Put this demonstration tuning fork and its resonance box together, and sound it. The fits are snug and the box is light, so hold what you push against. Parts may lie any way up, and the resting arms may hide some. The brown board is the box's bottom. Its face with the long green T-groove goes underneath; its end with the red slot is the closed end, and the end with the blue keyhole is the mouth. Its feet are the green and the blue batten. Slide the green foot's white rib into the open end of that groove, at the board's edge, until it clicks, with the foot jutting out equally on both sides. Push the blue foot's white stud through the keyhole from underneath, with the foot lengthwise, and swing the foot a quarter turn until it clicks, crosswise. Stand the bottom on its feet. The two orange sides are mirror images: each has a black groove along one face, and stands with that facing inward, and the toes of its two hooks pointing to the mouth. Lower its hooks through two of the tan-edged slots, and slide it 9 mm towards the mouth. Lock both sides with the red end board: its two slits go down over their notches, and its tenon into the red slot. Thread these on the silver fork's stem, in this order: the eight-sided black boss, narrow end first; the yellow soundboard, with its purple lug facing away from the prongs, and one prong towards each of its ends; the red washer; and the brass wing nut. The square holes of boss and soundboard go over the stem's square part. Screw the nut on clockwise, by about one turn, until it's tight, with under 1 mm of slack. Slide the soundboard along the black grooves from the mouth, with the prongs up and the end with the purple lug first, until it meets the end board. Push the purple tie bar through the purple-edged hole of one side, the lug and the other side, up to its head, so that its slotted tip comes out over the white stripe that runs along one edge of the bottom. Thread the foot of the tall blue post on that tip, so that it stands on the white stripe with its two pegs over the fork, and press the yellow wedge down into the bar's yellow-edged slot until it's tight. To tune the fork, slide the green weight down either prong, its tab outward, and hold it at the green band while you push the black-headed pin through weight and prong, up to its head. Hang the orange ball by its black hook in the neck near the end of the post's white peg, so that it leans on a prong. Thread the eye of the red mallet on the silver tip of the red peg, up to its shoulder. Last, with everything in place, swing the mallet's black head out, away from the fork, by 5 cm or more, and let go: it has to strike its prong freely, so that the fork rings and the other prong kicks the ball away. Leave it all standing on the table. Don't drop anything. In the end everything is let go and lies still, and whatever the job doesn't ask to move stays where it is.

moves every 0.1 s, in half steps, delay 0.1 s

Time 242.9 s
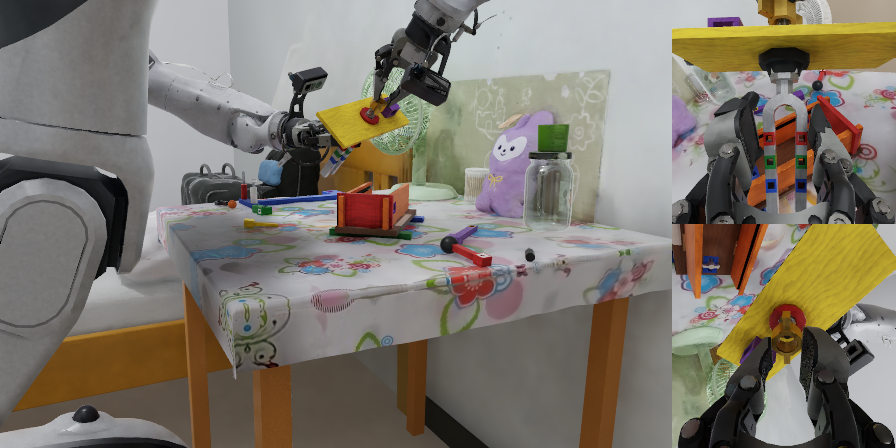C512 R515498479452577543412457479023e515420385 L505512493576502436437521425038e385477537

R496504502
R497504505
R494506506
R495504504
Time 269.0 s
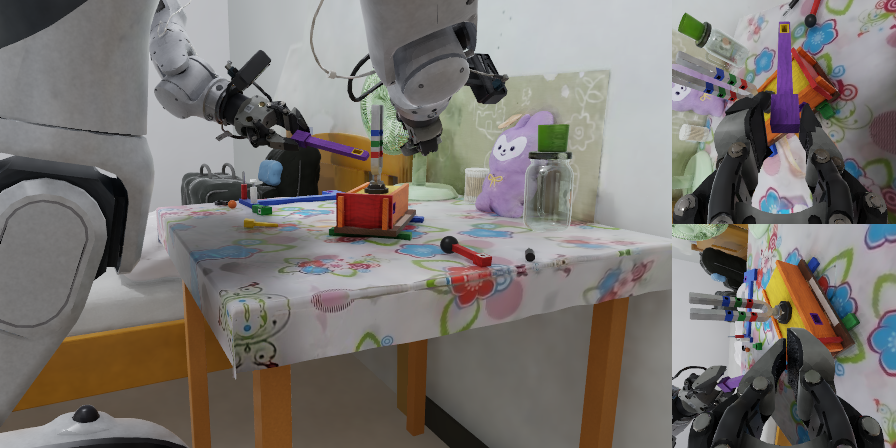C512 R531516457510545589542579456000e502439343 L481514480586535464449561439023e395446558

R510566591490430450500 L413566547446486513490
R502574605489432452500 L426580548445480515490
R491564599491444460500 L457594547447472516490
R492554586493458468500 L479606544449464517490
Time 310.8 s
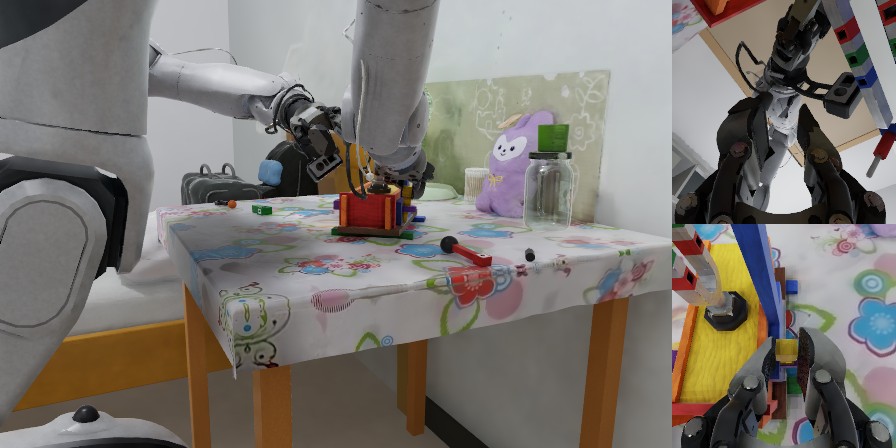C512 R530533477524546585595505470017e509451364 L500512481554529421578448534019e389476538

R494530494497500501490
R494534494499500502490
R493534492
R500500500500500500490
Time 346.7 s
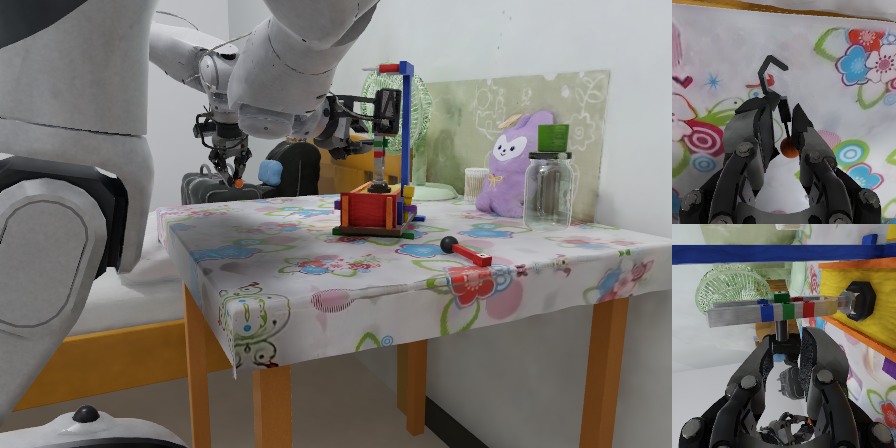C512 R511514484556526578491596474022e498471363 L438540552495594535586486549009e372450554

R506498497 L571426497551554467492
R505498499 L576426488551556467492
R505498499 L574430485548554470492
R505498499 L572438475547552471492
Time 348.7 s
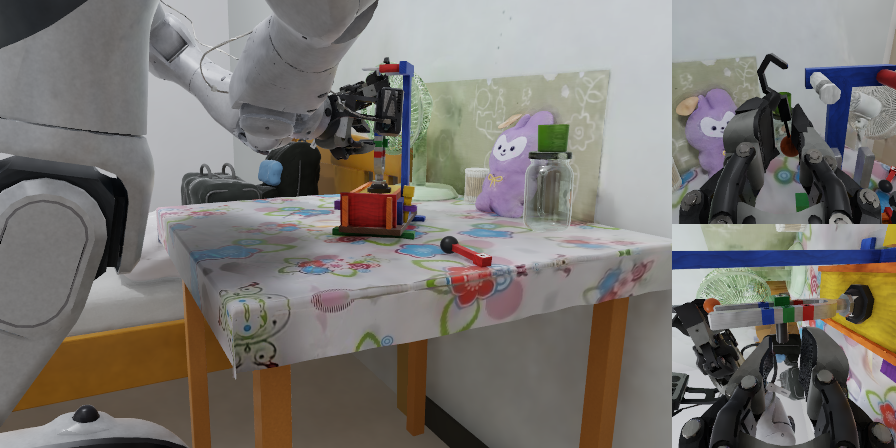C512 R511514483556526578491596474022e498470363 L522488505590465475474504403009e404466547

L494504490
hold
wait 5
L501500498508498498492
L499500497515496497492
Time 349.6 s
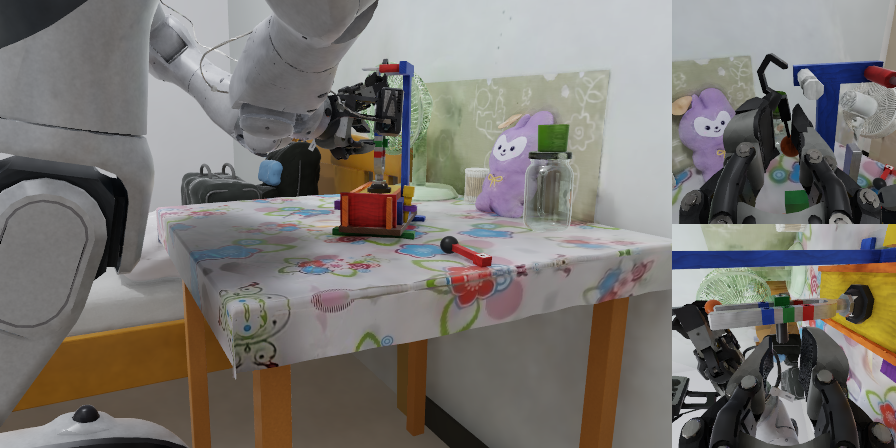C512 R511514483556526578491596474022e498470363 L521489503590465474474505404009e404466546

L500502496523496497492
L500500493526496494492
L500502488524498495492
L498504483519500495492
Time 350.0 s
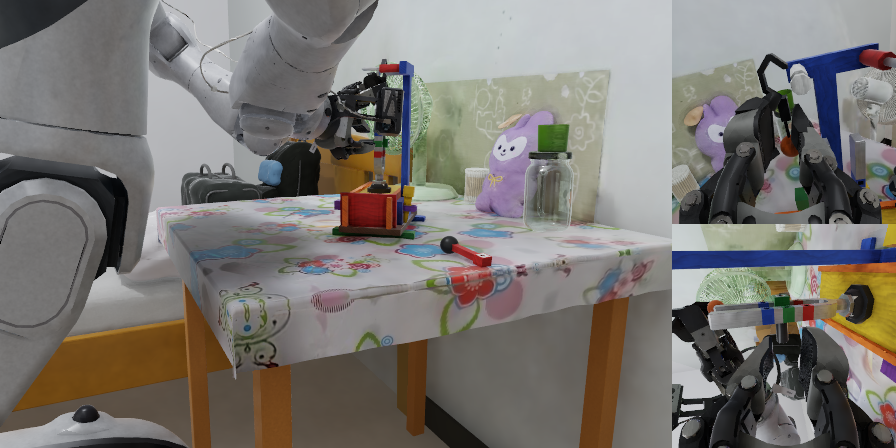C512 R511514483556526578491596474022e498470363 L521489502590466472477520405009e404465547

L497508485512500495492
L498510487507500500492
L500512493
L500510496497500501492
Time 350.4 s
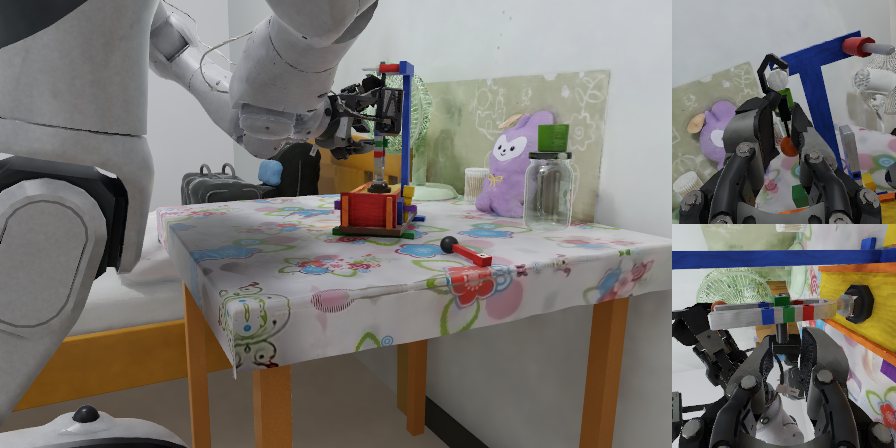C512 R511514483556526578491596474022e498470363 L520491499589467468478530407009e405465547

L501510498
L501510498496500502492
L503504502
hold
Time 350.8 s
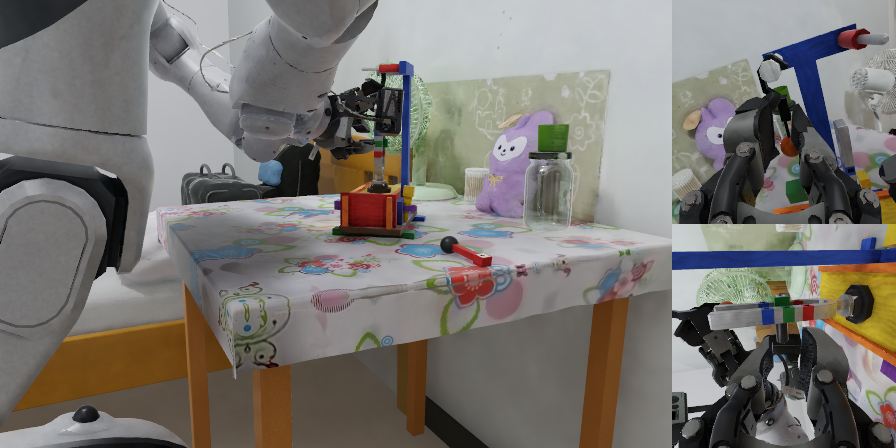C512 R511514483556526578491596474022e498470363 L520493498589467469478528407009e405466546

hold
hold
R503498495496494495500 L502500501498498499514
R508494491492488493500 L502500501498500499511
R518490476483472486500 L500502500500500500508
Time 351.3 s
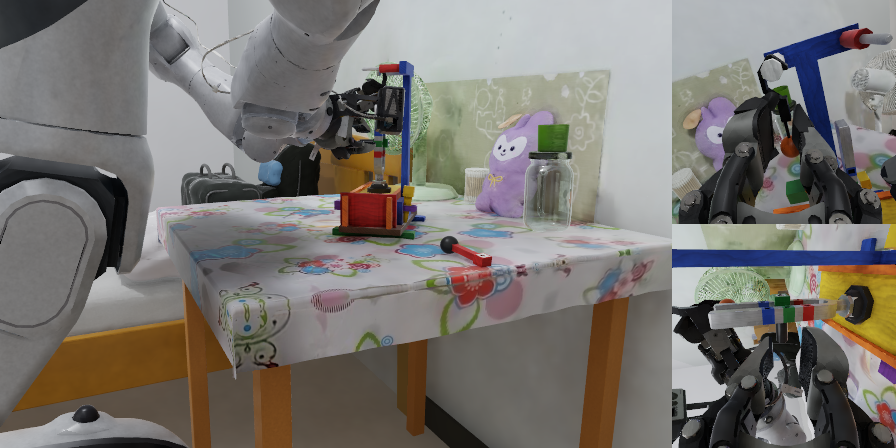C512 R511514483555526579492596473022e498470362 L520493498589467469478528407010e405467546

R524486466475458476500 L499500502
R543482449468450468500 L479508509
R548480445463442465500 L460514514
R558484439462438462500 L462518513
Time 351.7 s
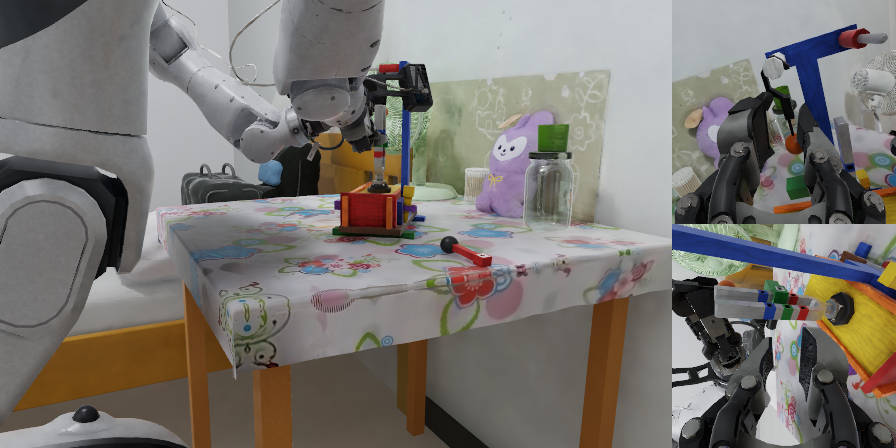C512 R514512477530536588522588457022e502454351 L518493499589467469478528406019e404466546

R561488438460436461500 L476512505
R562500437459438460500 L490504501
R562504441461436459500 L496502500
R559518442460434461500
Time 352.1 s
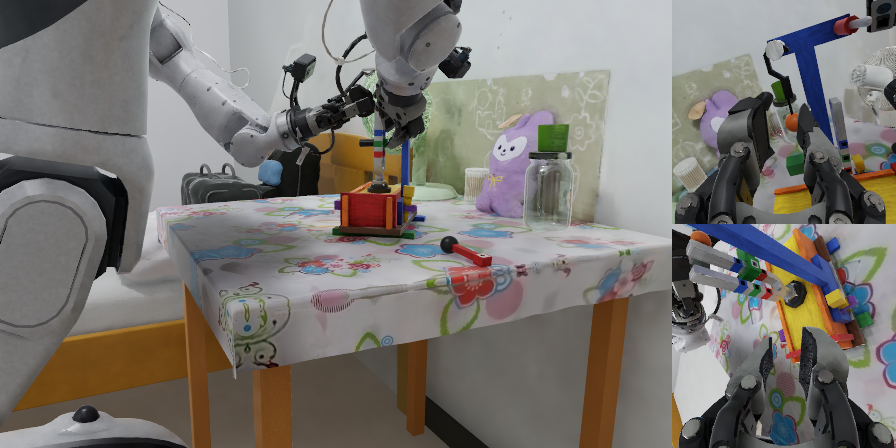C512 R523512464499558582566562457022e505439345 L514495501589467469478528406019e401466547

R555528444460434461500
R551542448460432461500
R548554449458432462500
R546564448458432462500
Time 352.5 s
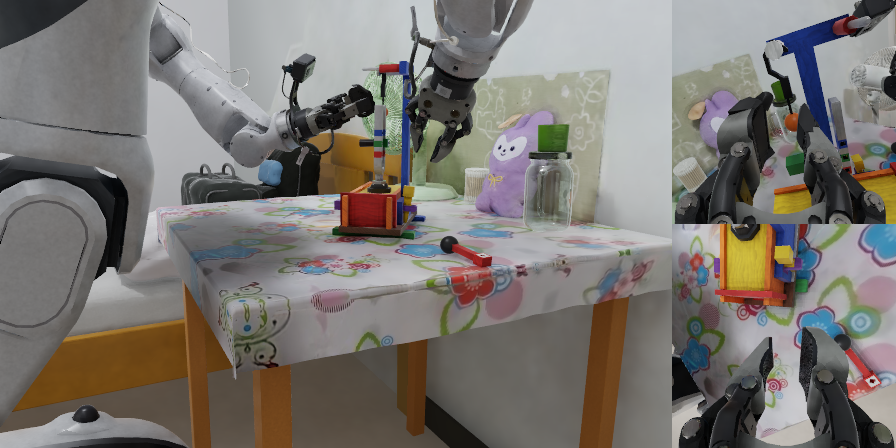C512 R532518453484579560592534481022e509433352 L514495501589467469478528406019e401466547

R545570450459432463500
R540574451460436465500
R534572457462440469500
R521558471474456478500
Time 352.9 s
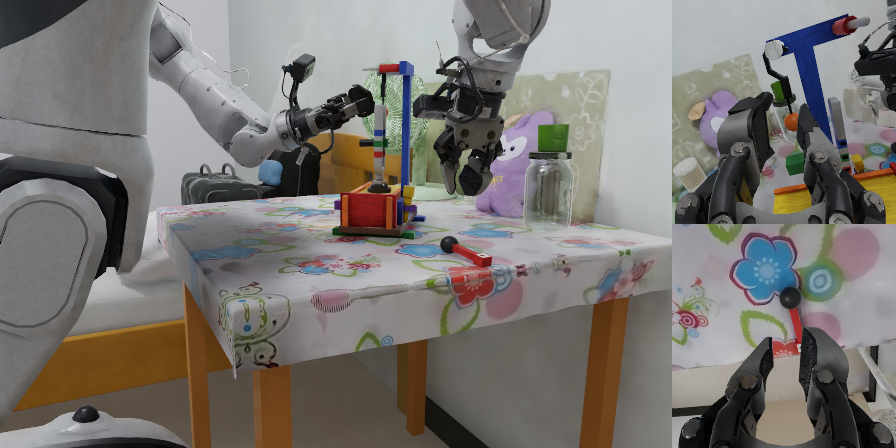C512 R543533440490597521596504528022e514432367 L513495501589467469478528406019e401466547

R512544479481468485500
R504526489490482494500
R497512498496494500500
R497504501
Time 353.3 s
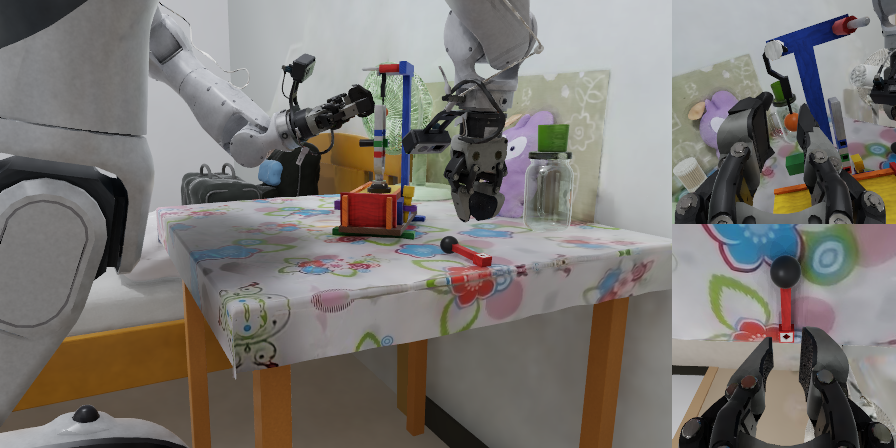C512 R546541436496600508589500546022e515434373 L513495501589467469478528406019e401466547

R497504501
R497504501
R496504502
R496502502
R497502501
R497502501
R497502501
R497502501
R497502501
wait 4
R497516501505500491500
R497532501508502482500
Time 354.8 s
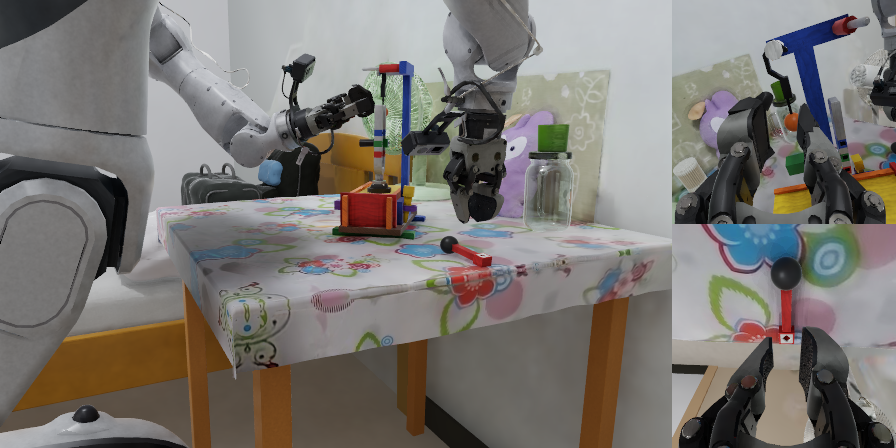C512 R546541436498600508589498546022e515434374 L513495501589467469478528406019e401466547

R490550497507502483500
R489556498509502484500
R491540499505500491500
R492524498
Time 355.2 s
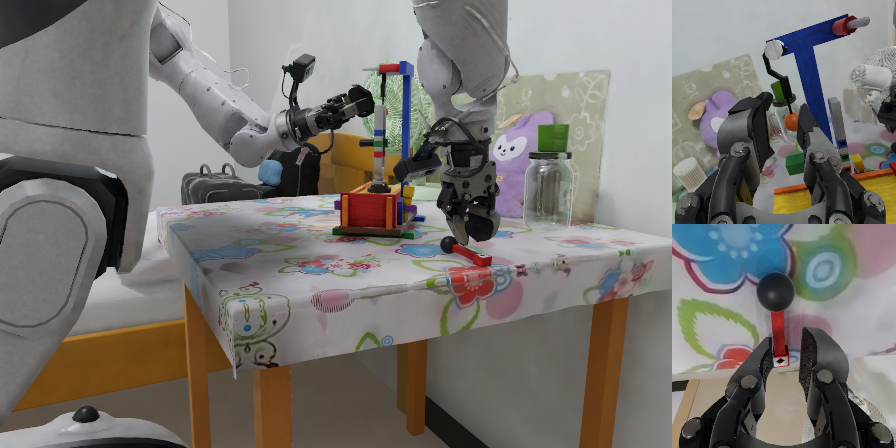C512 R546549437511598514588484544022e514438371 L513495501589467469478528406019e401466547

R502508501500500500478
R502502501500500500478
R501500503500500500489
R501500503500500500491
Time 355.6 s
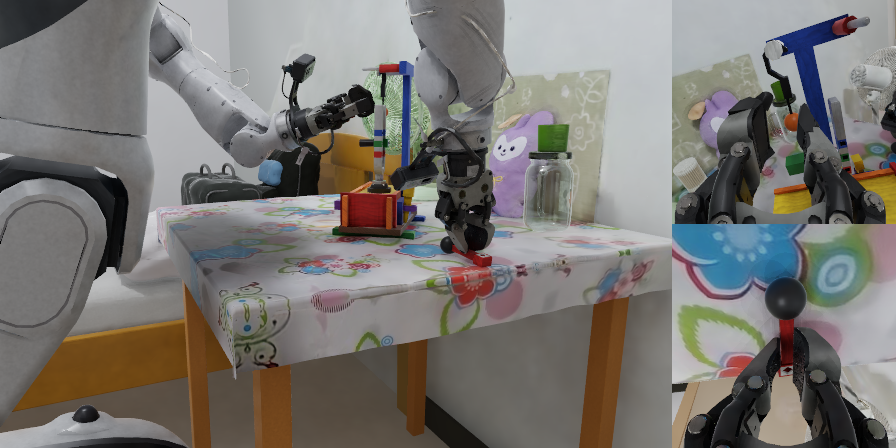C512 R545552436511598514588484545010e514439372 L513495501589467469478528406019e401466547

R500500500502500501491
R500500500502500501491
hold
hold
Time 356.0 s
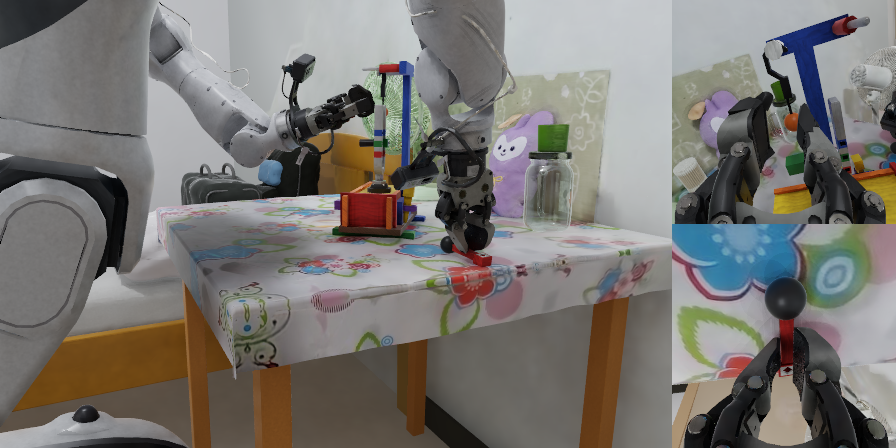C512 R545552437511598514588484545010e514439372 L513495501589467469478528406019e401466547

hold
R500486500 L492502491505506499515
R500472500 L484506484510512494515
R497452505504506500491 L466518467524526491510
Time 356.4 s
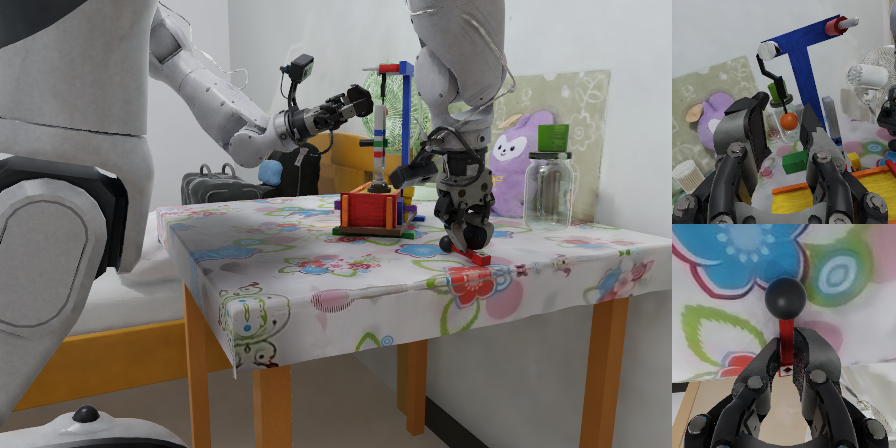C512 R545551436510598514588485545010e514439371 L512496499588467466475530408028e401466547

R496438511510512503491 L454528452536538486500
R484444521519528511491 L439534442543548481500
R478456526527544518491 L433538436549552480500
R463460532529558530491 L448532442541544485500
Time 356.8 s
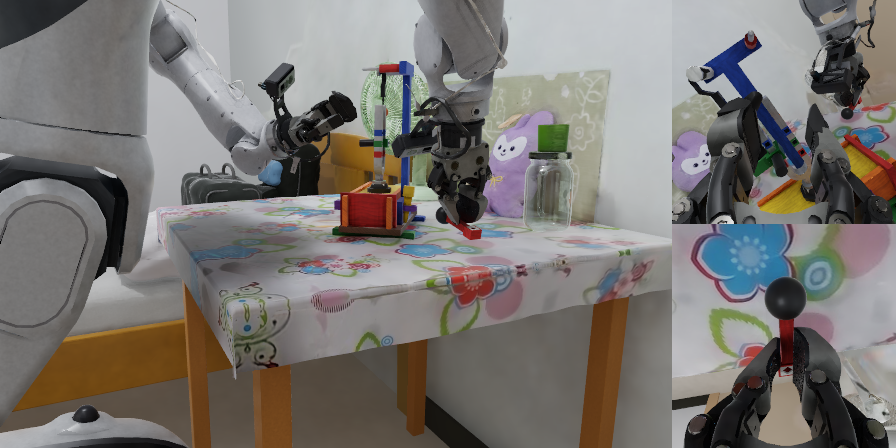C512 R542541440507597523595487529010e513435365 L500502488569471433456556430034e404463549

R454458536529568538491 L467520453530532488500e518492501
R453456537522568545491 L492506458517518491500e512502495
R452458535518566552491 L514496464506506497500
R457458538514564556491 L512494475
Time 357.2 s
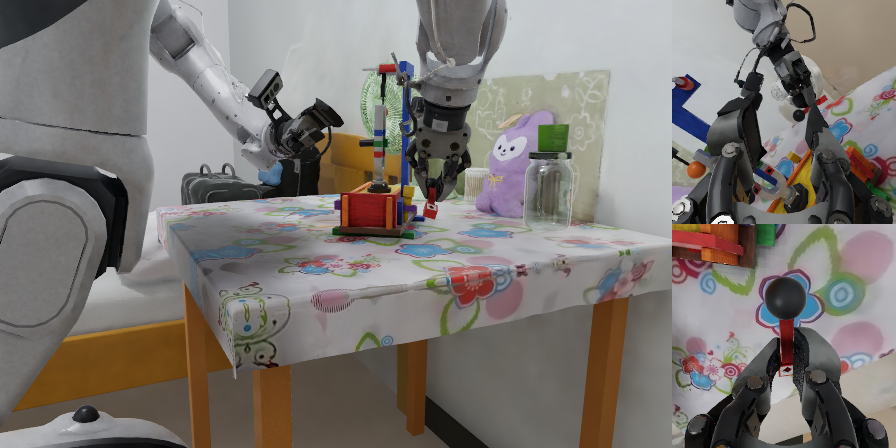C512 R533534446495592538599510486010e511436358 L494505479552481417449571452034e407462549

R457460535510560563491 L508494486
R460460537506556566491 L505498496
R461462535505554568491
R458462536506548573491
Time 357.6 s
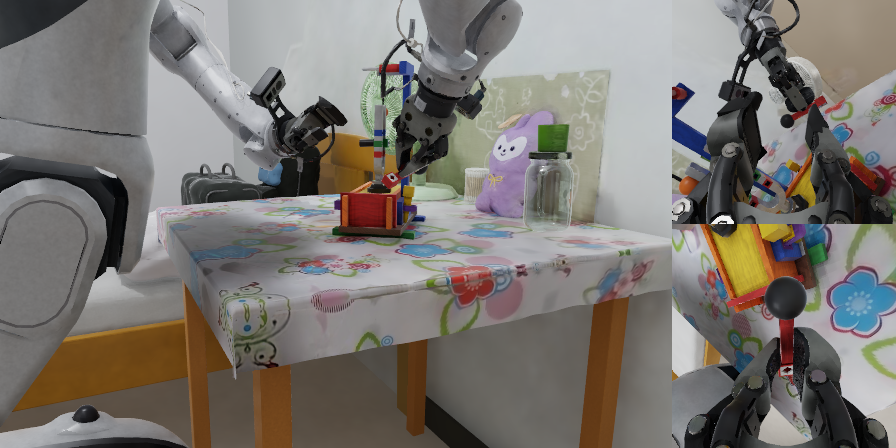C512 R523524455473580553561557445010e510440356 L495505475551481416448572453034e409462548

R458464533507544576491
R462466534506540577491
R459466534510536579491
R462468534512530576491
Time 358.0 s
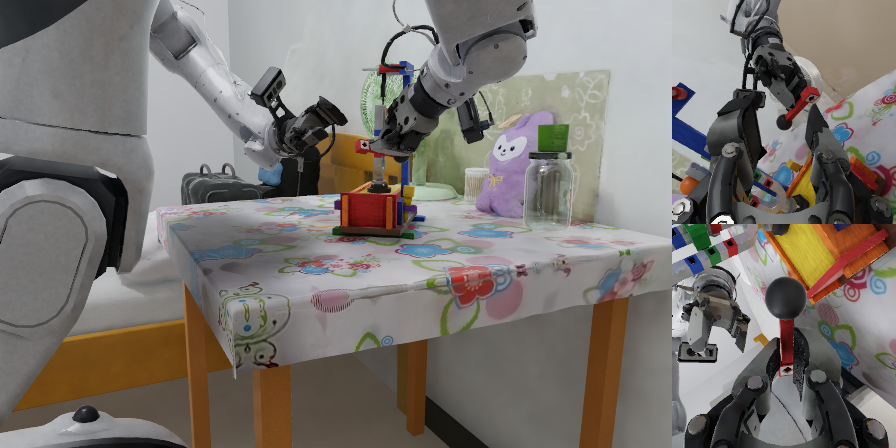C512 R514516462453555569502579438010e508446357 L496505475551481416449572453034e409462548

R461472531514526573491
R470478524512520555491
R474486517509514540491
R485488510508508523491
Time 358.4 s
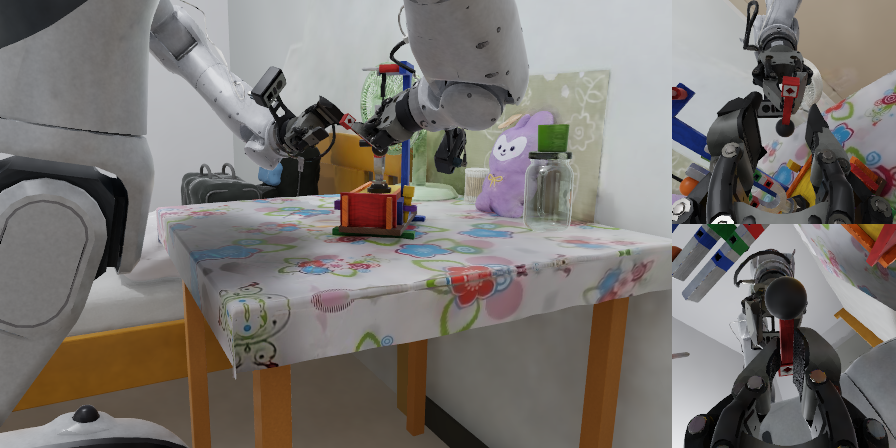C512 R507511468448525581456573449010e506454358 L496505475551481416449572453034e409462548

R491494504503502511491
R498496503
R501496503
R499496502
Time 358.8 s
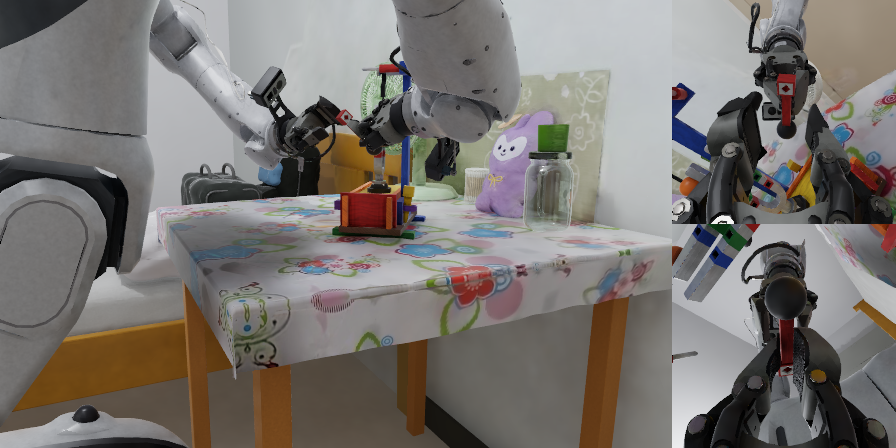C512 R506510468448520583449571451010e505456358 L496505475551481416449572453034e409462548

R499496502
R499496502
R499496502
R499496502
R499496502
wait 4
L508496486502504501500
L515492474506508501500
L522488462506508501500
L525486457504506500500
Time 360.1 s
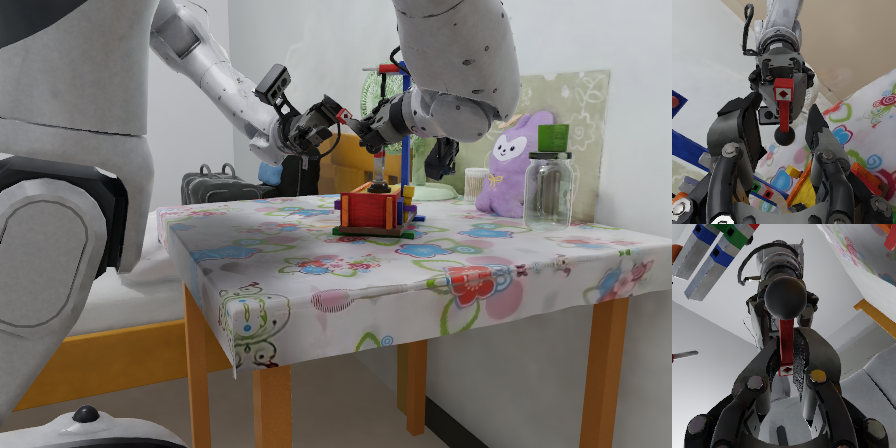C512 R506510469448519583449571451010e505456358 L498504472549485414446572457034e411461548

L516490465
L507494481
L501500494500502500474
L499498497500502500474
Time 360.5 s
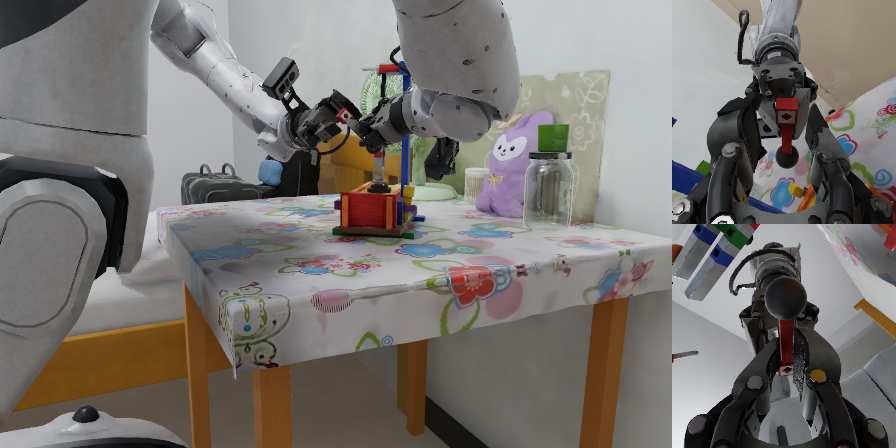C512 R506510469448519583449571451010e505456358 L501503467547486413446573459034e415461547

L500500500500500500484
L500500500500500500492
L500500500500500500492
L500500500500500500492
R500500500500500500514
R500500500500500500511
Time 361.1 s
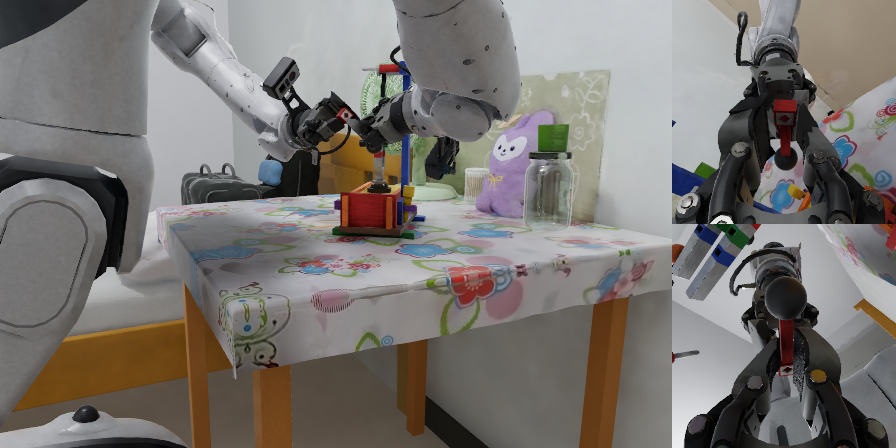C512 R506509469448519583449571451010e505456358 L501503466546486412445573459017e415461546

R500500500500500500508
R501500498
R513496482
R526490467
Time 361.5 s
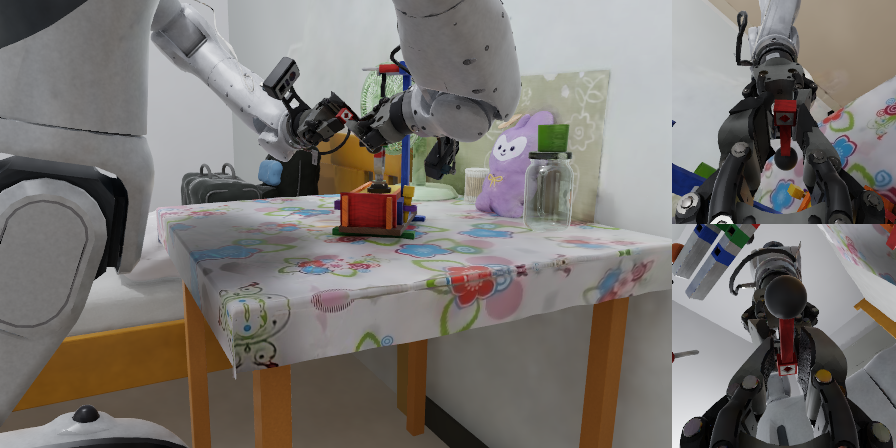C512 R506509468447519583449571451019e505456358 L501503466546486412445573459017e415461546

R546480480501500494481 L500494504495494501490
R555470502502498489481 L499490509489490503490
R573448530503500490491 L495480520476478509490
R588432544506504494500 L496470530466466515490
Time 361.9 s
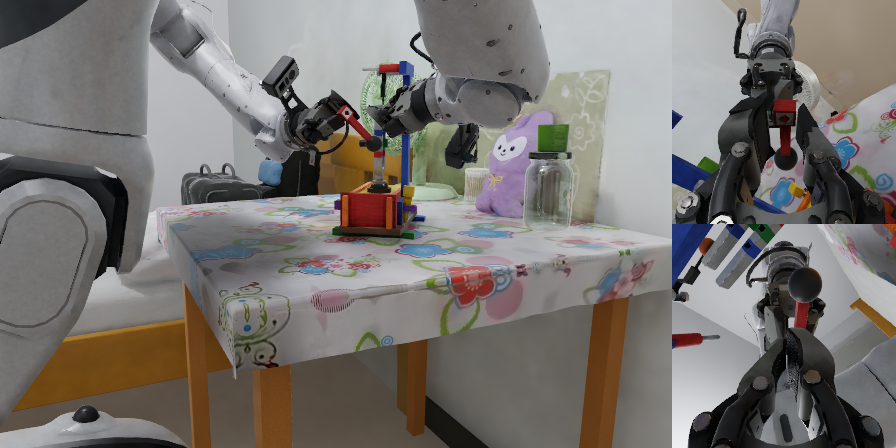C512 R514504466447520582452573451000e506454359 L502501468552482416447569452017e412462547

R592426549506514501500 L490462541456454528490
R589430549503520511500 L491452548448448537490
R565450544501518514500 L486448548447450548490
R543464541502514513500 L486448548448454553490
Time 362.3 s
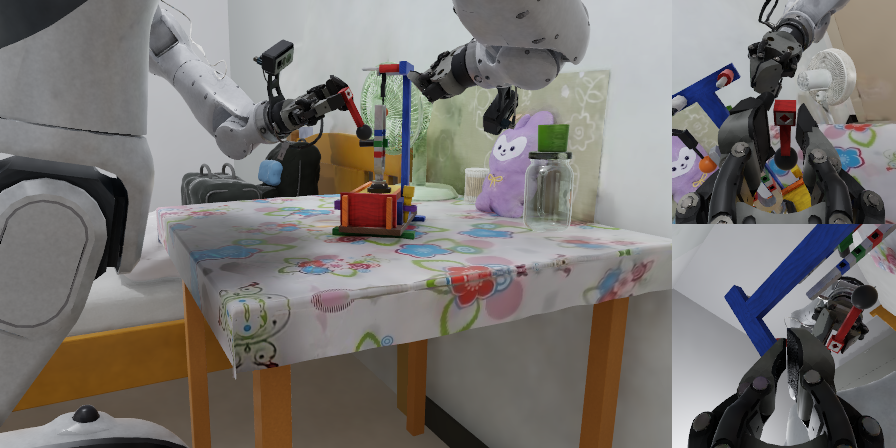C512 R531490475454515587444571458000e510451367 L502493477581475448458537417017e398463550

R513486538500508507500 L490452538459466548490e431476516
R497500537 L493460528466476543490e447476511
R491502523 L508470518478486526490
R494502510 L521480503488494514490
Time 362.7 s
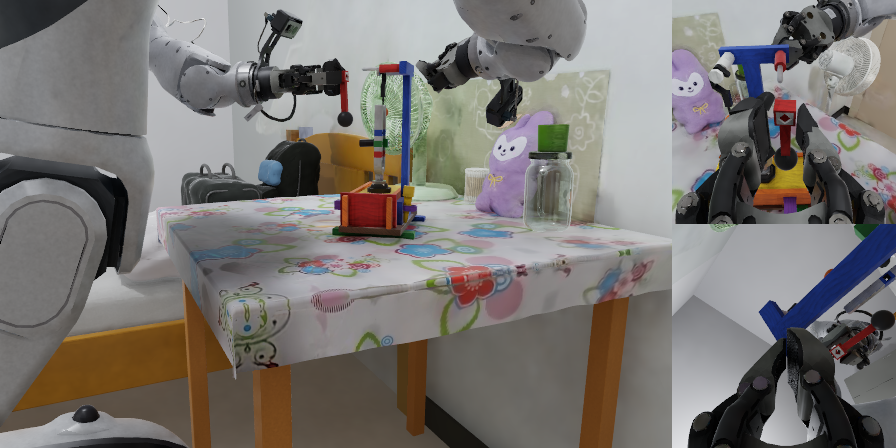C512 R534487482458513590439569461000e510452371 L501485485596495473473500404017e387459553

R500502500 L523490500494496506490
L519488495
R503504499 L511496497
R504504498 L506498501
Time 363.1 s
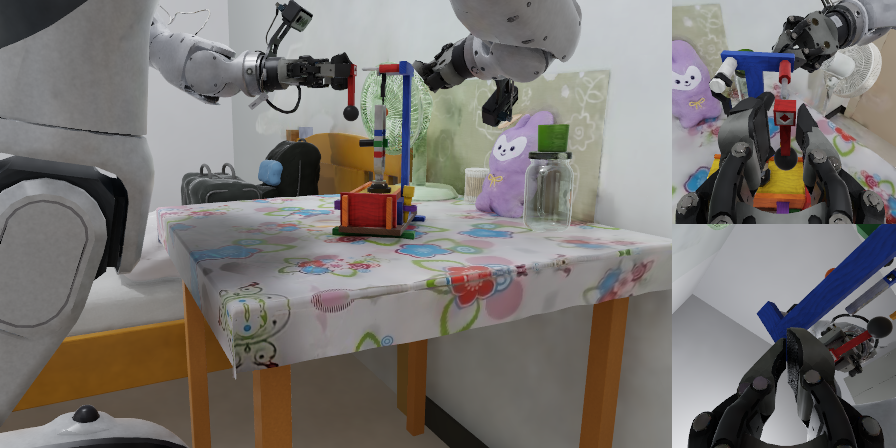C512 R533487483457513590439569461000e510452372 L504484485597498476475495403017e388459552

R504504498
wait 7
R497500501
R492500502 L503498499500496500490
R489500503497500501500
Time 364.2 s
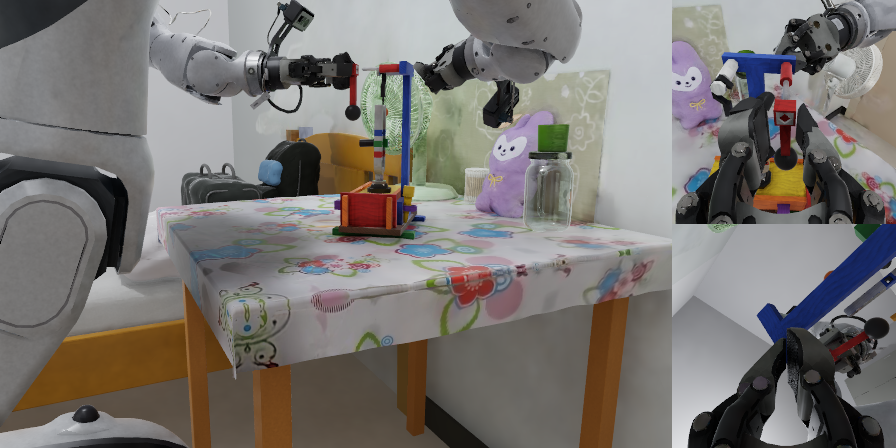C512 R533488483458513590439569461000e510452371 L505484485597498477477495403017e389459552

R487500502 L501496494498498499490
R492498502 L503498495
L506500494
L506502497
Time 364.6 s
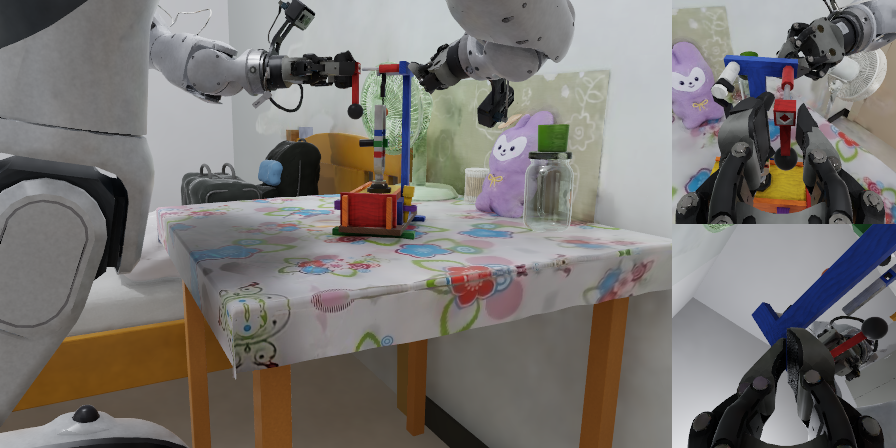C512 R531488484458514590439568461000e510452370 L506483485598498478478494403017e390461552

L508500498
L508498498
L506498497
L506500497
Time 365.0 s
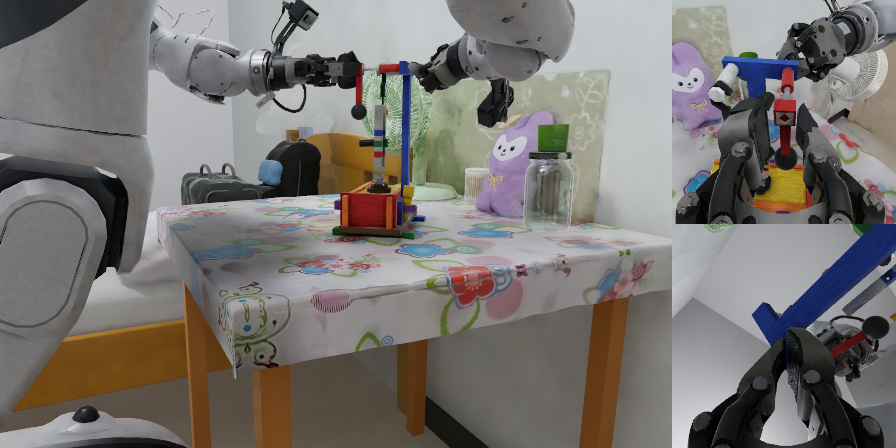C512 R531488484458514590439568461000e510452370 L508483484598498479478495403017e391461551

L505500499
L503500499
L503500499
hold
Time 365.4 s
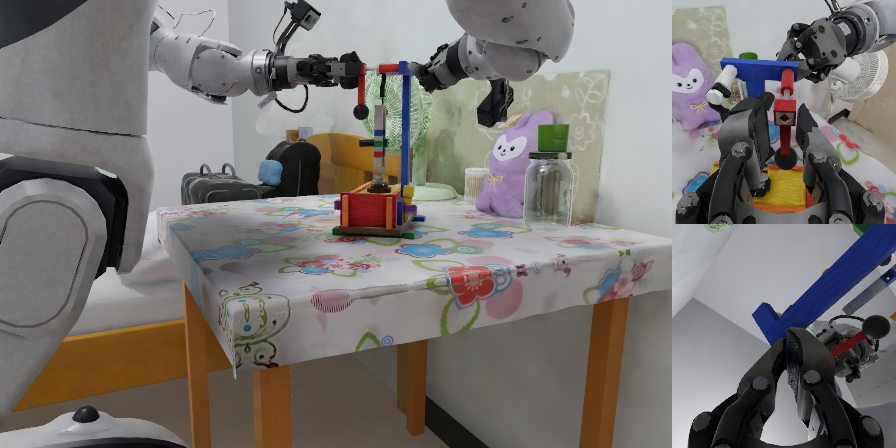C512 R531488484458514590439568461000e510452370 L509483484598498479478495402017e392462551

hold
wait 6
L506498497
L512500495
L516500496
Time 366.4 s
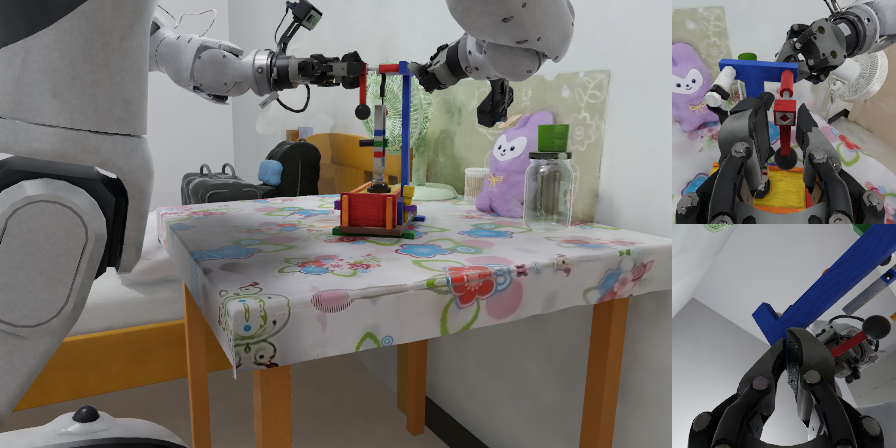C512 R531488484458514590439568460000e510452370 L509483484598498478478495403017e392462551

L518500497
L516498496
L514498496
L511500497
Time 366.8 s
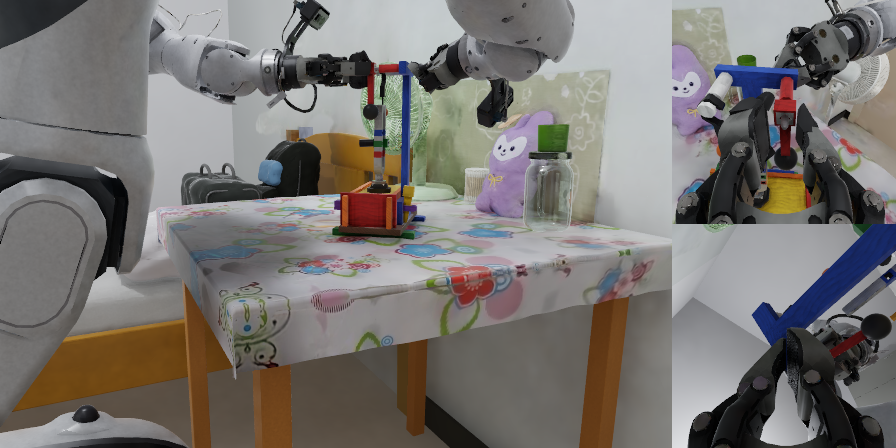C512 R531488484458514590439568460000e510452370 L513483483598498478478495403017e395464550

L511500497
L505500499
hold
hold
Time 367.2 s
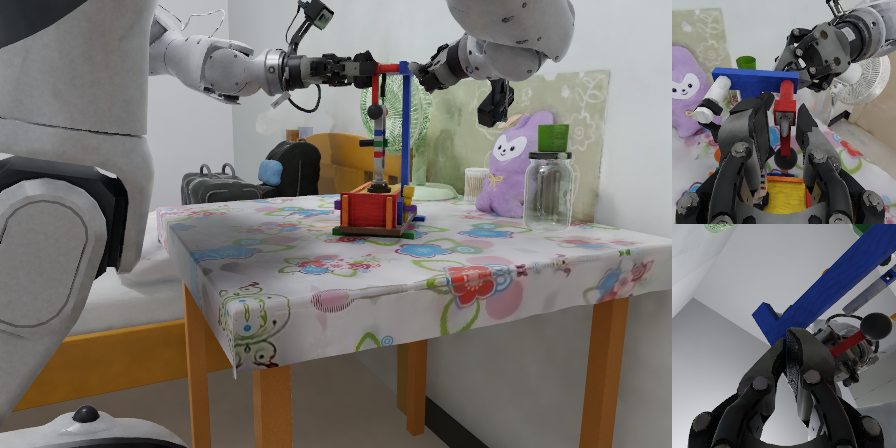C512 R531488484458514590439568461000e510452370 L514483482598498478478495403017e396464549

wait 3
R505498484 L500500500500498500514
R513496470 L501500498500498500511
R517498459501504487500 L498500499500500500508
R517500454503508474500
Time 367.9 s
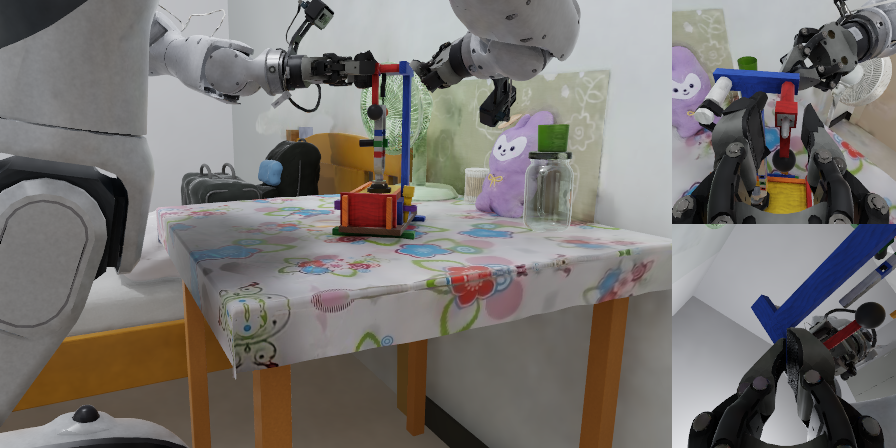C512 R532487480458514590440569461000e509451367 L515483482598497479479494402027e396464549

R509500448508512454540 L474502506
R505502443512516440540 L449502512
R499506435513518429531 L439506529
R498510432514520420512 L440506544498498503500
